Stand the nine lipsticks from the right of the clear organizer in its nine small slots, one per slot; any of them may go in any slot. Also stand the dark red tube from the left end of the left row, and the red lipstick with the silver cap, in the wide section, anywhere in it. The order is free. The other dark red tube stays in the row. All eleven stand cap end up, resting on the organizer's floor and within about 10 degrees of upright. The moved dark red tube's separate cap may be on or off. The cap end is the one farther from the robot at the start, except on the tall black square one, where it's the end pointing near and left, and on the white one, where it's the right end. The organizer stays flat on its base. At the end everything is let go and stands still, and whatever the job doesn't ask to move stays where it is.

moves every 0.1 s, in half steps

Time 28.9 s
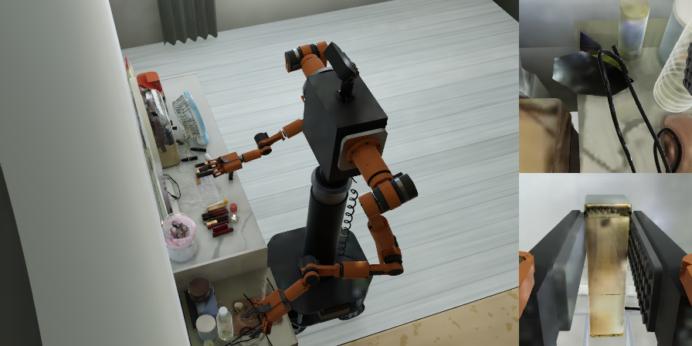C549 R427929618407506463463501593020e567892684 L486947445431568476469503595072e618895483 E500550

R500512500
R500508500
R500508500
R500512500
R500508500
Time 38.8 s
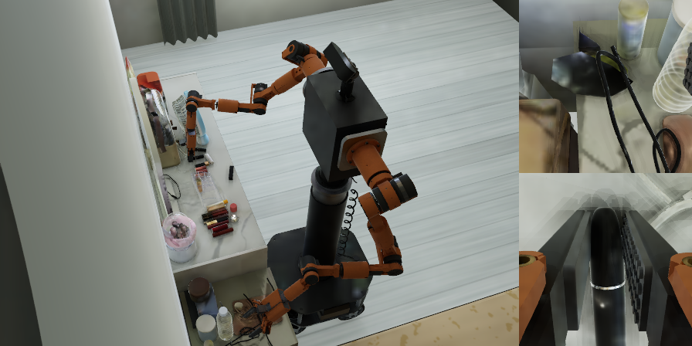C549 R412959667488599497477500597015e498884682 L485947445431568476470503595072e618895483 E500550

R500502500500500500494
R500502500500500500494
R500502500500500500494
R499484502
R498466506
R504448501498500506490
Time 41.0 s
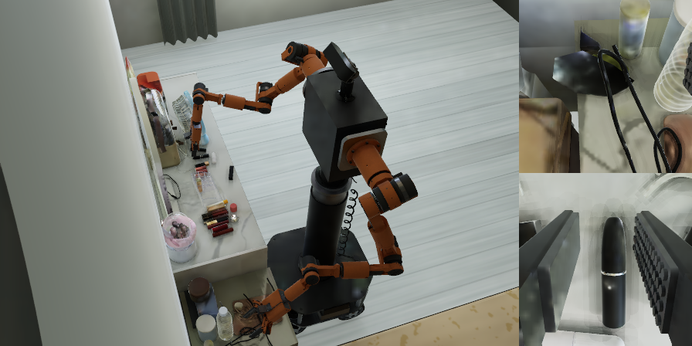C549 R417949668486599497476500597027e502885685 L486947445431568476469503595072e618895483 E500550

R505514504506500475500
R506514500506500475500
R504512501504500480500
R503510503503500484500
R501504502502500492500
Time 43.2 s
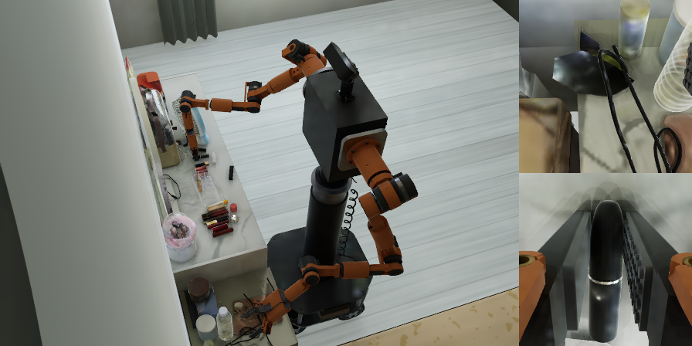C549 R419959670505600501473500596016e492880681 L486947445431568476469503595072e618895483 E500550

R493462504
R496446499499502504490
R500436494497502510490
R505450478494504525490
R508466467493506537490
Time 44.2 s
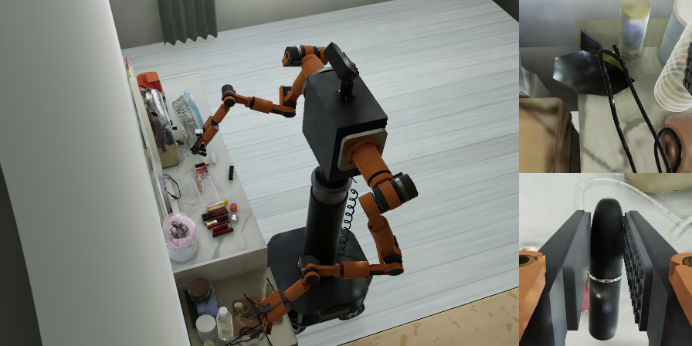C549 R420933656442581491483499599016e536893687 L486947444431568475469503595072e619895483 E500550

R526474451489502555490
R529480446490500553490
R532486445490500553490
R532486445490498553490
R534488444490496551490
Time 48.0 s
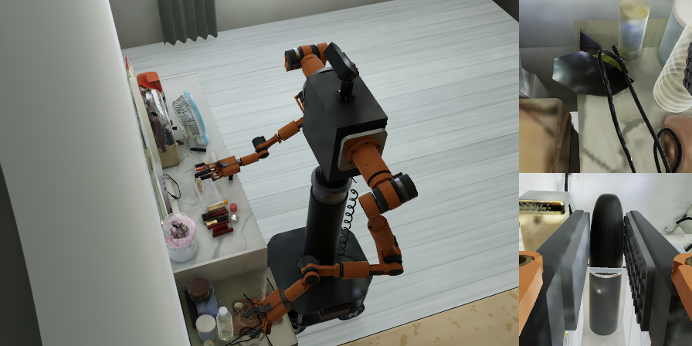C549 R425942624408507462462498592020e560894685 L486947445431568476469503595072e618895483 E500550

R500502500500500500505
hold
hold
hold
R511492512
R520482523
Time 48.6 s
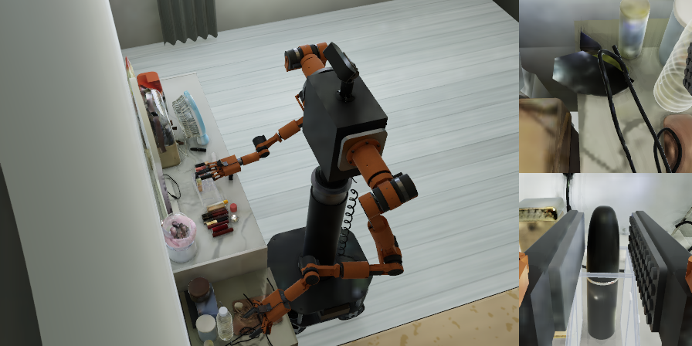C549 R426941625408506462462497592022e562893686 L486947445431568476469503595072e619895483 E500550

R520470525499506496500
R518462524501512490500
R513448533503522484500
R509438545502528480500
R524456545502522473500
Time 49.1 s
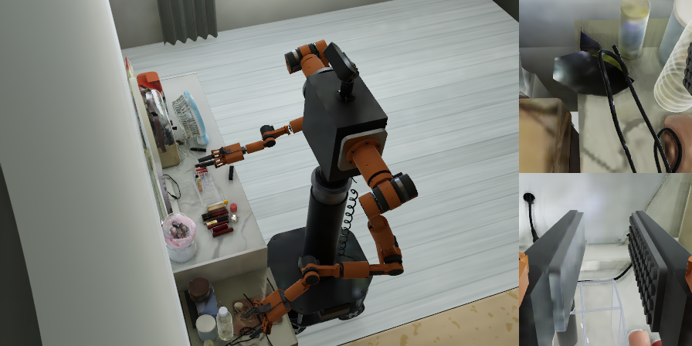C549 R430927634405520478477500597022e577889683 L486947444431568476469503595072e619895483 E500550

R536480547504516468500
R551500553507508463500
R562512557507504456500
R564516557508502452500
R565516554511500451500
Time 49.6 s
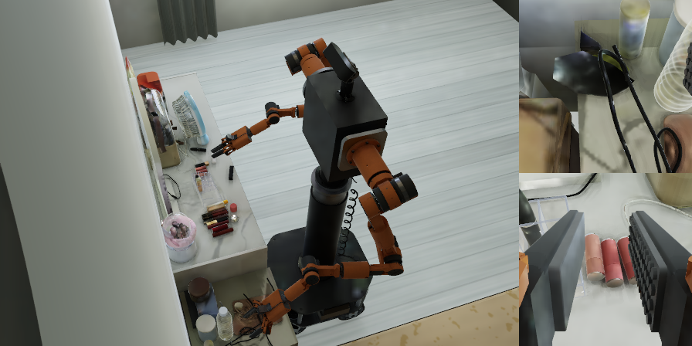C549 R445928649419557487484500599022e583885686 L486947444431568476469503595072e619895483 E500550

R562518538520488450500
R558520522528476450500
R539516502534460456500
R521516486539446462500
R515518477538440466500
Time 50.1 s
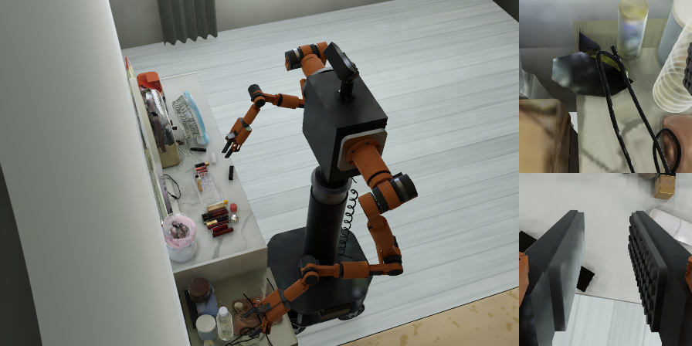C549 R458933650456589489448484584022e555890696 L485947445431568476470503595072e618895483 E500550

R506514468537436469500
R504518466533434468508
R501520463528432469508
R502524459526432470507
R503526457524432470500
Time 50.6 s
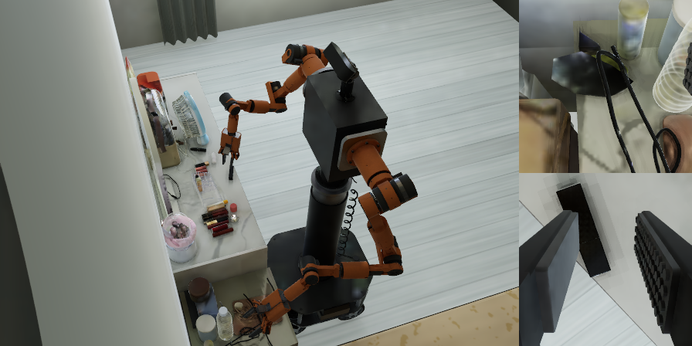C549 R460940640490599499404490528028e520891691 L485947445431568476470503595072e618895483 E500550

R502528467516448476500
R499528477511462485500
R504540495507480492500
R502548507
R509538505
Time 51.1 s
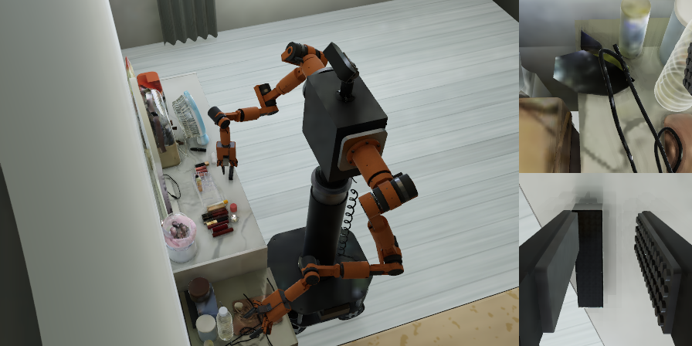C549 R461949637500600505400500504029e510889686 L486947444431568475469503595072e619895483 E500550

R512524495
R508512496
R503504499
hold
hold
R504510501
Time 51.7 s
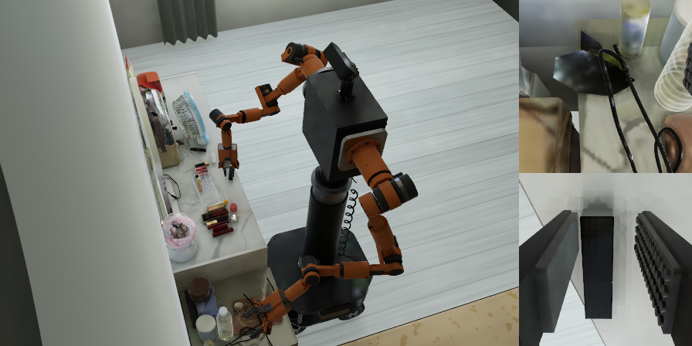C549 R462952636500600505400500503029e512890687 L486947444431568475469503595072e619895483 E500550

R510518503
R508526502
R504532501
R501526503
R502520501
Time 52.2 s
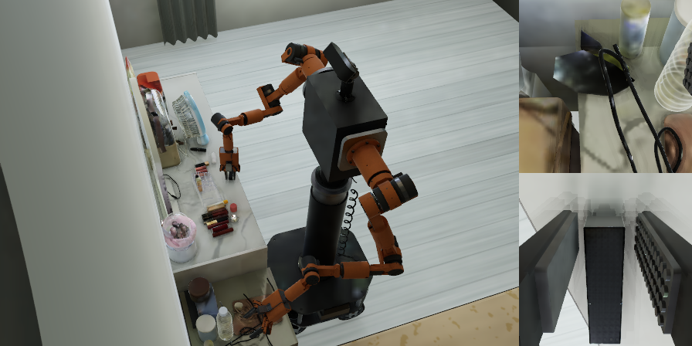C549 R463958637500600505400500504029e515891687 L486947444431568475469503595072e619895483 E500550

R500510500500500500482
R500502500500500500482
R500502500500500500487
R500502500500500500493
R500500500500500500493
R500500500500500500493
R497484501
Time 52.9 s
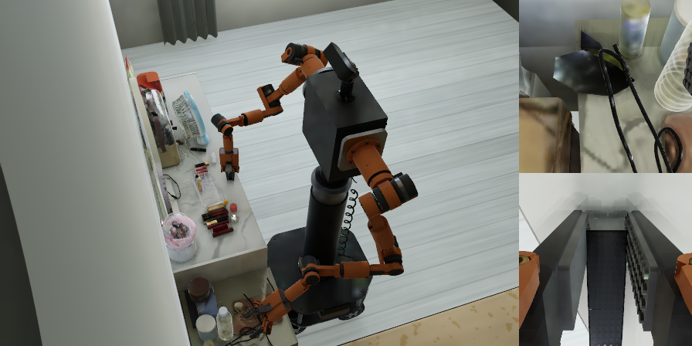C549 R463959637500600505400500504018e515891688 L486947444431568475469503595072e619895483 E500550

R495464503
R496448505497508503490
R500436506496514505490
R493448517491532514490
R486464525487548521490
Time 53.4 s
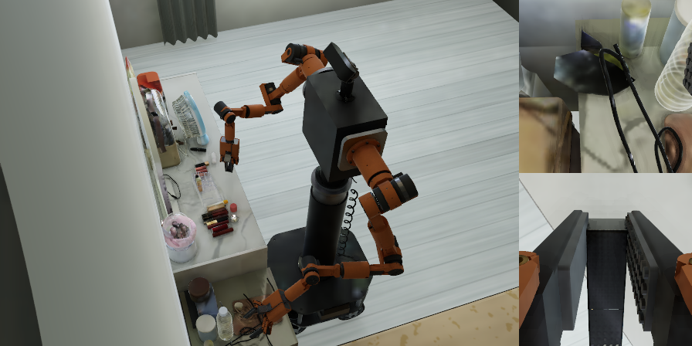C549 R462945639492600500403493523018e518890690 L486947444431568475469503595072e619895483 E500550

R488466532482560526490
R492466531478566531490
R493468536476566530490
R492468539472566529490
R492472539470564530490
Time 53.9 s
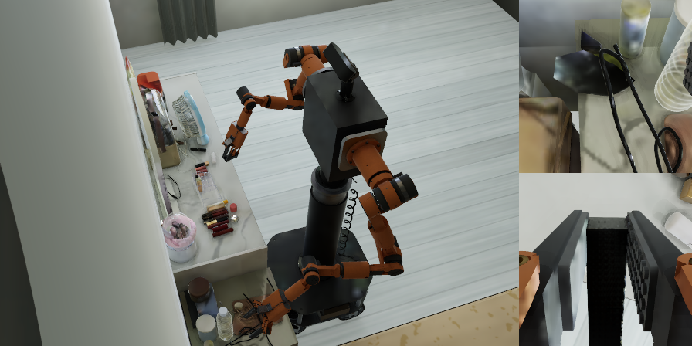C549 R458935648461592492441482579018e545891697 L486947444431568475469503595072e619895483 E500550

R493474537467562532490
R487476529464556535490
R476478522465552539490
R465482504472538544490
R451482483479524548490
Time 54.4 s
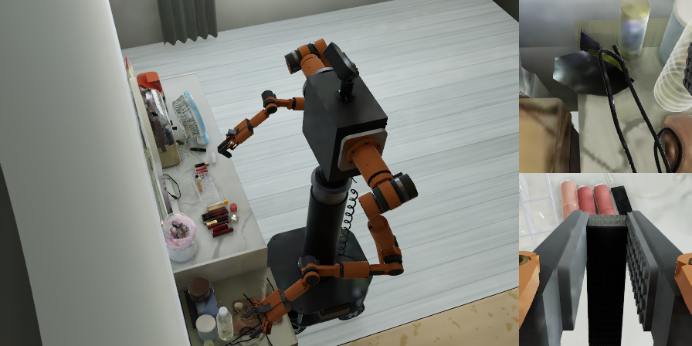C549 R449928654425566492487498599018e580885690 L486947444431568476469503595072e619895483 E500550

R437484468485510548490
R426486461492500548490
R423484458494496548490
R426484461494496546490
R445494462495488538490
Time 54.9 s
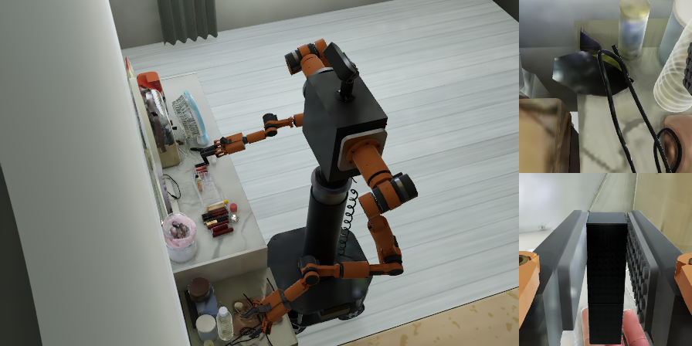C549 R431924643405527486486500599018e582887681 L486947445431568476469503595072e618895483 E500550

R459496458494478534490
R472502462494470527490
R483506466495464522490
R489512474498476512490
R487512481500488506490
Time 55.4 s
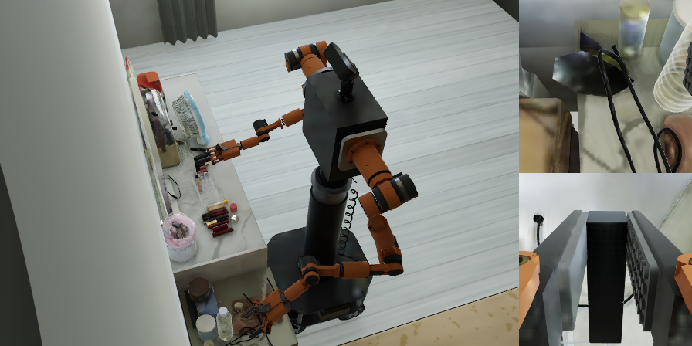C549 R425926634407508463463500593018e567889696 L486947445431568476469503595072e618895483 E500550

R489510480499496504490
R492512485
R497508491
R499500498
hold
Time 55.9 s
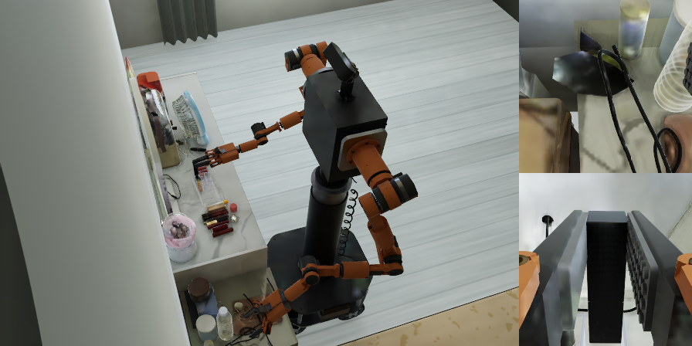C549 R424927631408506462462501593018e564890694 L486947445431568476469503595072e618895483 E500550

hold
R495504496
R494506494
R494504494
R495502496
R497506497
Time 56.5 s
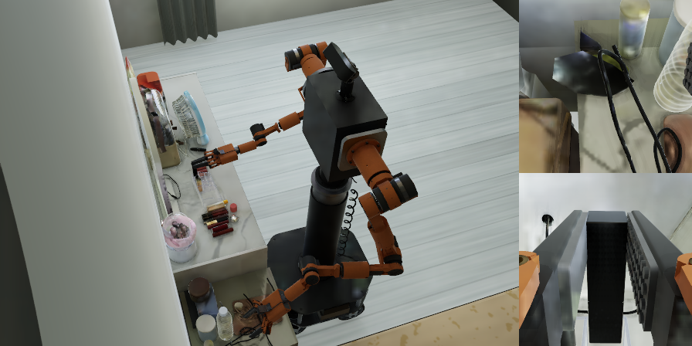C549 R422928630408506462462501593018e563891693 L486947445431568476469503595072e618895483 E500550

R498510499
R500506500
R500506500
R500510500
R498508499
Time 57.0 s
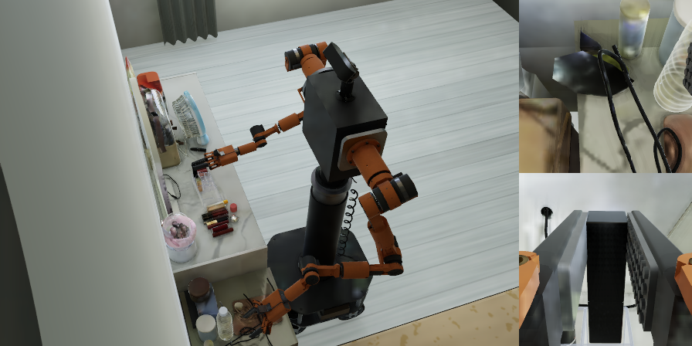C549 R422930630408507462462501593018e562891692 L486947445431568476469503595072e618895483 E500550

hold
hold
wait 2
R499512502502498501490
R499520504
R499536504
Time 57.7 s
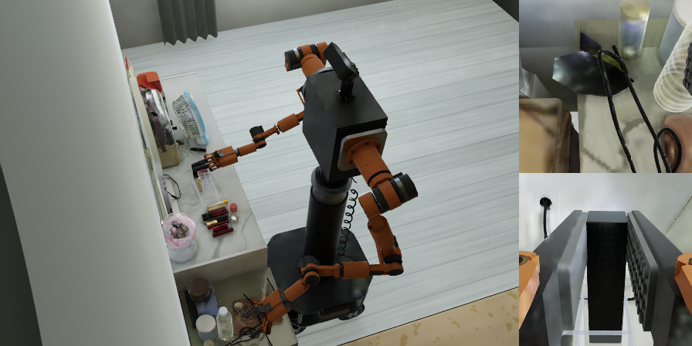C549 R422934630408507462462500592018e561892692 L486947445431568476469503595072e618895483 E500550

R499550502
R501538498
R500524500
R498510499500500500514
R498504499500500500506
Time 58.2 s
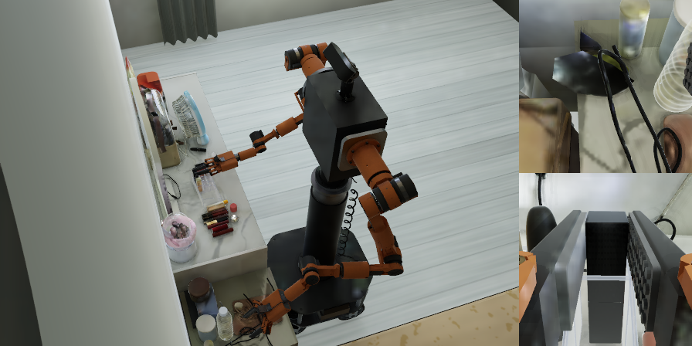C549 R422941631408507462462500592022e559893689 L486947445431568476469503595072e618895483 E500550

hold
hold
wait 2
R510492509
R519484520
R520474523501506496500
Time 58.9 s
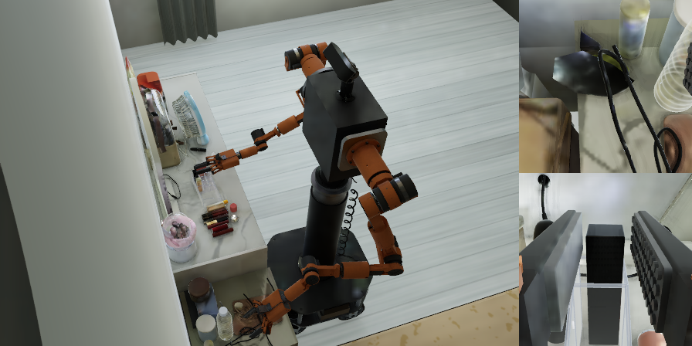C549 R424938633408507462462499592025e562892690 L486947444431568476469503595072e619895483 E500550

R521468519502512492500
R515454528502522488500
R509444538503530484500
R514448538504528480500
R519466541504526474500
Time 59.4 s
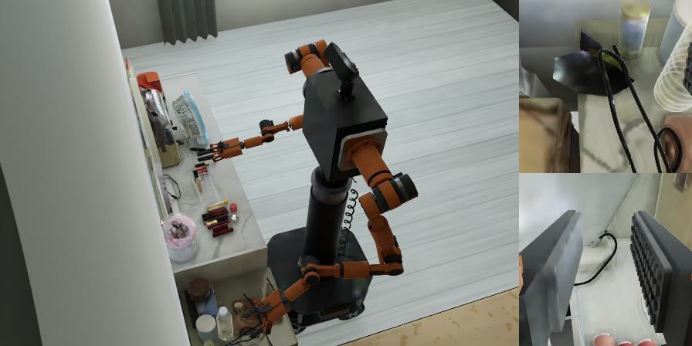C549 R428925642404522484483499599025e578889683 L486947444431568476469503595072e619895483 E500550

R527486542504516466500
R537506543505506458500
R540514552506504454500
R542514553505504451500
R541518550498510447500
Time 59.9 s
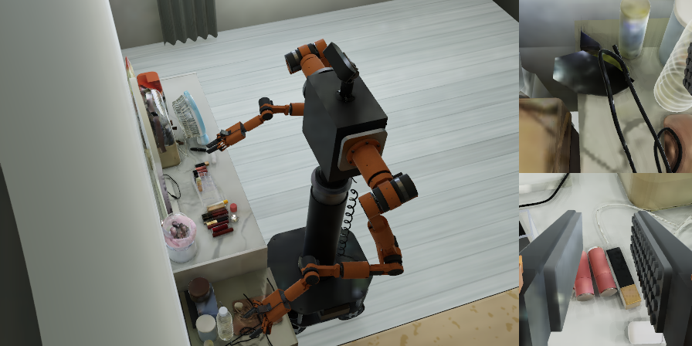C549 R438927655421561493492501600025e575888685 L486947444431568476469503595072e619895483 E500550

R533516550493518448500
R522518543484532451500
R510518535475544452500
R498516527471554458500
R493514523470560461500
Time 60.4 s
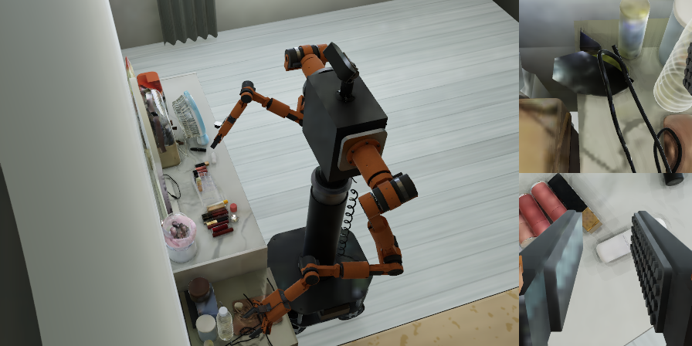C549 R443932666455589500535517592025e547896673 L486947445431568476470503595072e618895483 E500550

R490516520471562464507
R487518521475566465507
R485522523479568466506
R485526523483568468500
R484526526487568469500
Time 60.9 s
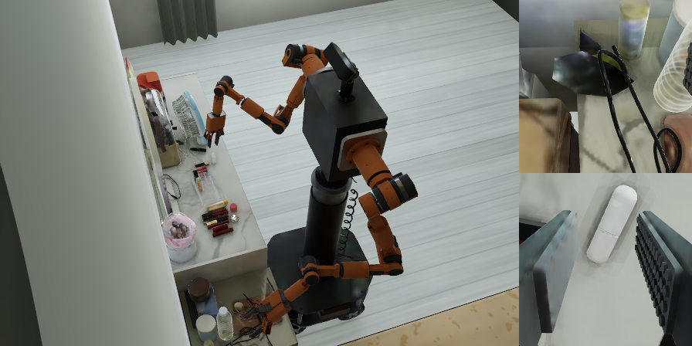C549 R441939672487599499588512547029e519893660 L486947445431568476470503595072e618895483 E500550

R485524527488566471500
R489528522492548479500
R490530514494532486500
R500540500496516493500
R507548490
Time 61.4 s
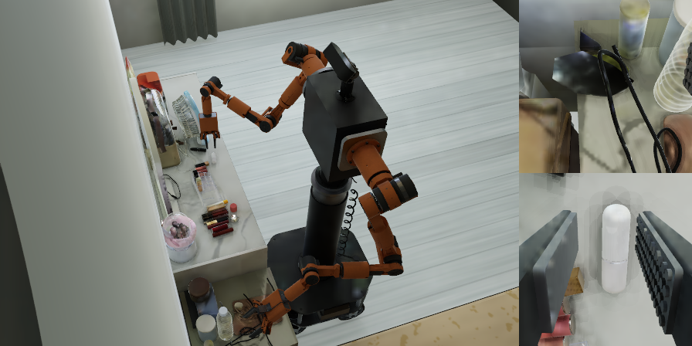C549 R439948676501600495599500514029e507889658 L486947445431568476470503595072e618895483 E500550

R511536493
R511522497
R506510502
R502504501
hold
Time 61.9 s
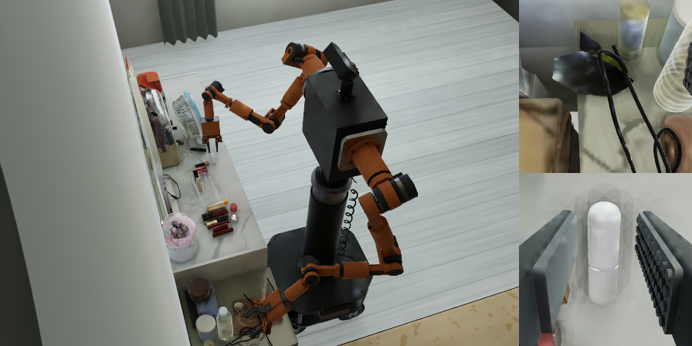C549 R441952675501600495599500515029e510890657 L486947445431568476470503595072e618895483 E500550

hold
R498508508500502500500
R495516515502504501500
R498526506
R502534492
R502528492
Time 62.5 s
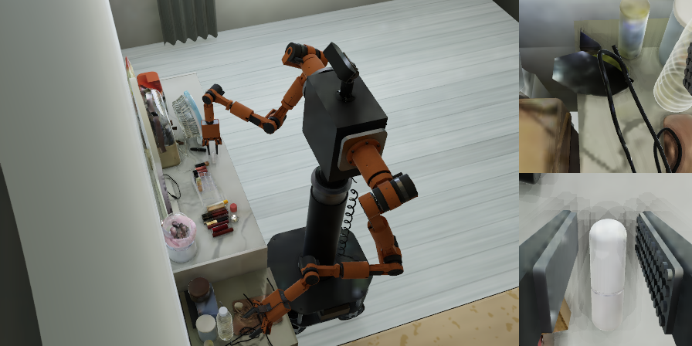C549 R440957676501600495599500513029e511891657 L486947445431568476470503595072e618895483 E500550

R501520496
R500510500498500499482
R500504500498500499482
R500500500500500500487
R500500500500500500493
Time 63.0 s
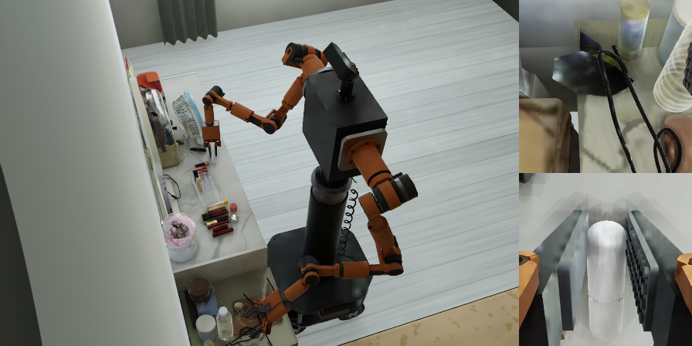C549 R440959675501600495599500513018e511891657 L486947445431568476470503595072e618895483 E500550

R500502500500500500493
R500502500500500500493
R499482504
R496464507
R497448503501492502490
R499438498502486507490
R502454486504468514504
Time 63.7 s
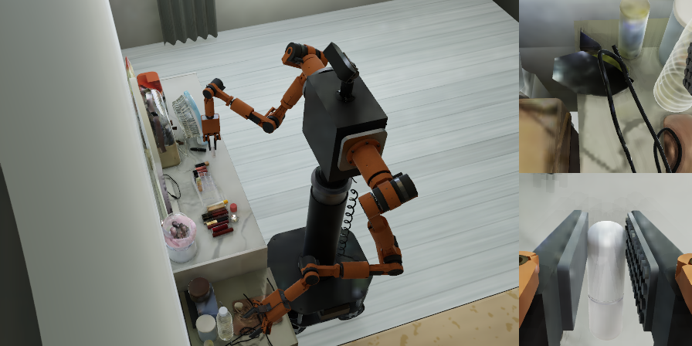C549 R439947676497600496597504522018e512891659 L486947445431568476469503595072e618895483 E500550

R507474477506450521490
R510480476508436528493
R506474479511426533494
R510476476515426532493
R511478476517428533490
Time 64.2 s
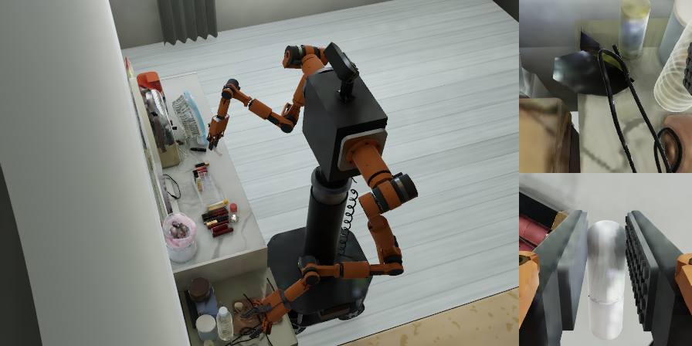C549 R441940669471596496559521578018e533895666 L486947444431568476469503595072e619895483 E500550

R510480474520432536490
R510480474524434539504
R511482472527436542500
R511484472526440544490
R509486459521452546490
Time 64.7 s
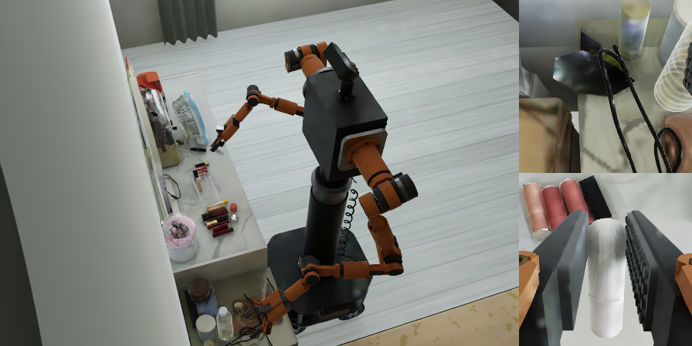C549 R441933661438578490495509599018e564892682 L486947444431568476469503595072e619895483 E500550

R508488448516462549504
R504488432506476550500
R502490425495488549490
R498488418492494548490
R494484419490498547504
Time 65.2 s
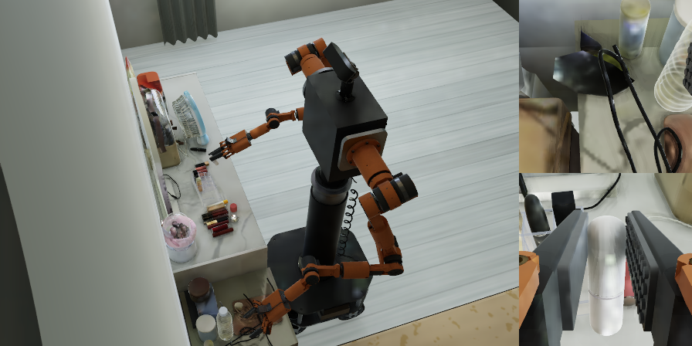C549 R441929641411542479477499597018e585884686 L486947444431568476469503595072e619895483 E500550

R491486422488494545500
R491492426487490542490
R490502438489482534490
R487508448491476529504
R485510468497484518500
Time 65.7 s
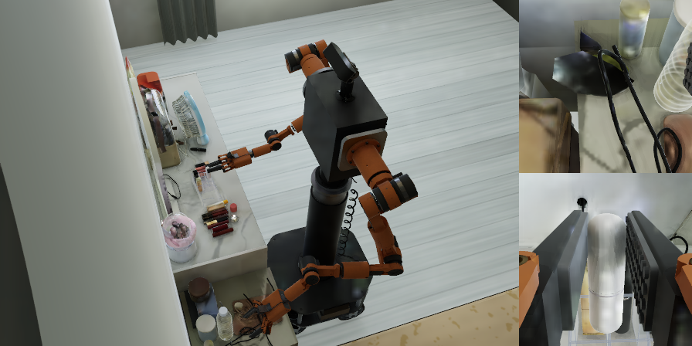C549 R438929624407509464464500593018e575888692 L486947444431568476469503595072e618895483 E500550

R486512477500492508490
R489512482
R493512483
R497506491
hold
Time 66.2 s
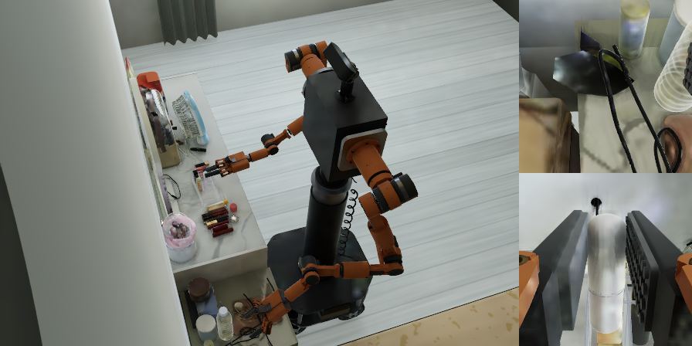C549 R436931620408507462462500592018e570890691 L486947444431568476469503595072e619895483 E500550

hold
R500500500500500500504
R496504501
R492508500500502500490
R494504498
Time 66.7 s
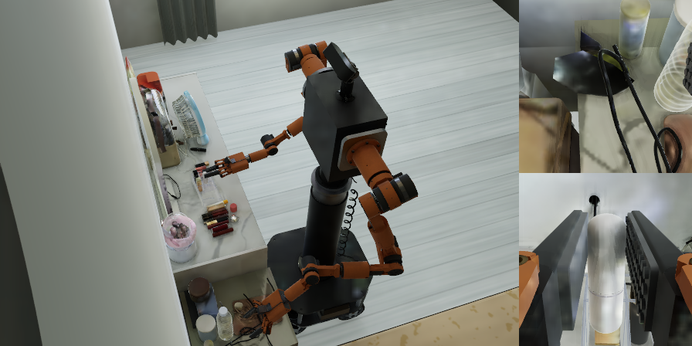C549 R435932620408507462462500593018e569890690 L486947444431568476469503595072e619895483 E500550

R499504497500500500504
R500510500
R500512500500500500490
R500512500
R500508500500500500504
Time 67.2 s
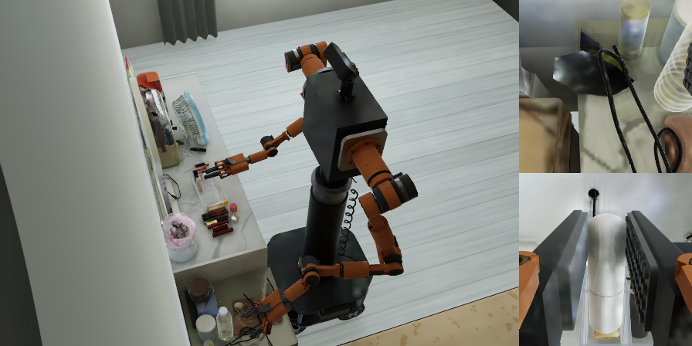C549 R435934620408507462462499593018e568891690 L486947444431568476469503595072e619895483 E500550

R500508500
R500510500500500500490
R500510500
R500510500498500499504
R500508500
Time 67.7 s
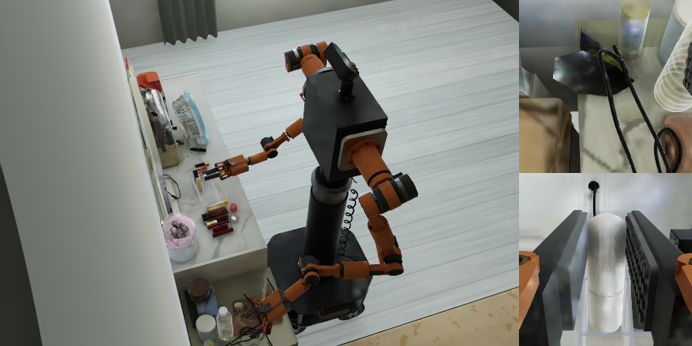C549 R435936620408507462462500593018e567891689 L486947444431568476469503595072e619895483 E500550

R500504500500500500490
hold
R498500499500500500504
hold
R500502500500500500490
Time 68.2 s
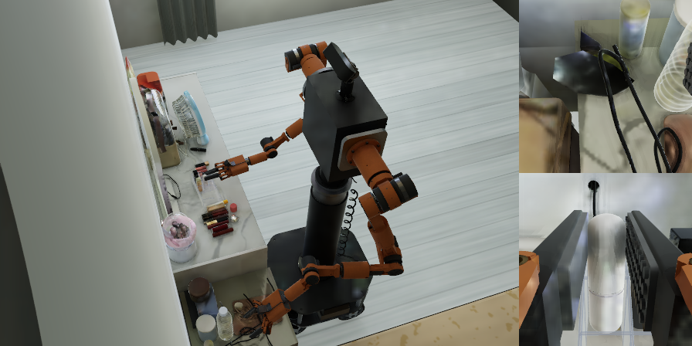C549 R435937620408507462462500593018e567891689 L486947444431568476469503595072e619895483 E500550

hold
R500500500500500500504
hold
R500502500500500500490
R501514496
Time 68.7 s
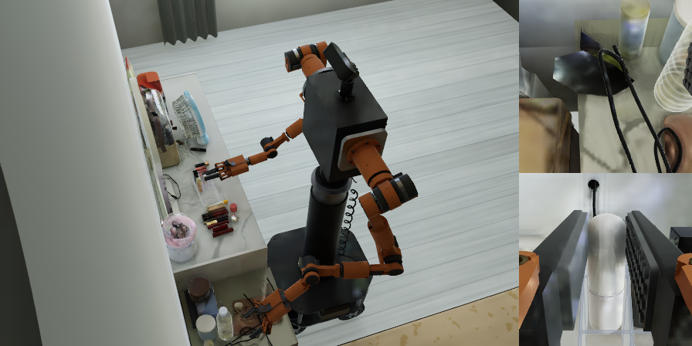C549 R435937620408507462462500593018e567891689 L486947444431568476469503595072e619895483 E500550

R502526494500500500504
R501530496
R500526500500500500490
R500514500500500500514
R500504500500500500508
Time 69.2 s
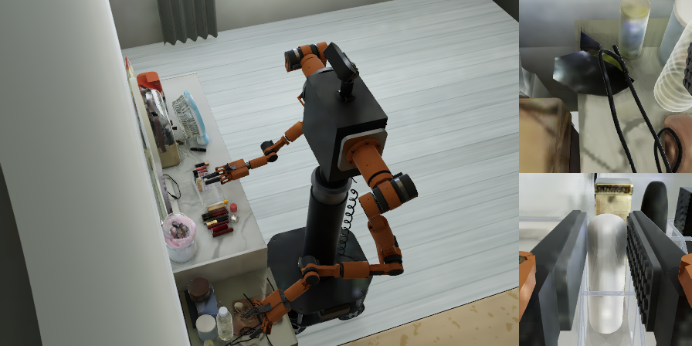C549 R435943620408507462462500593022e565892687 L486947444431568476469503595072e619895483 E500550

R500500500500500500506
hold
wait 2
R510494509
R521484521
R522472524501504496500
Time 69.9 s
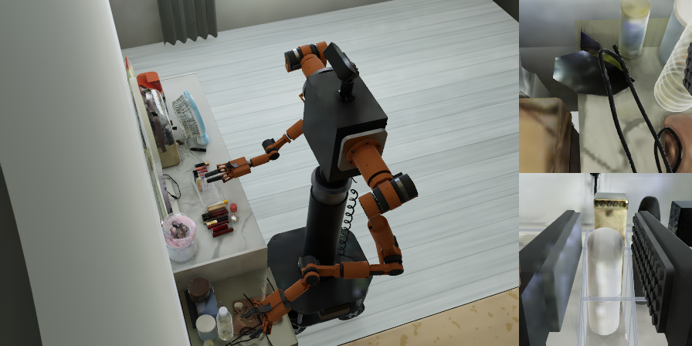C549 R437940622407507463463500593025e569891688 L486947444431568476469503595072e619895483 E500550

R518464524503508490500
R510452536505516485500
R506442548506520479500
R499464550508516469500
R491490550510510461500
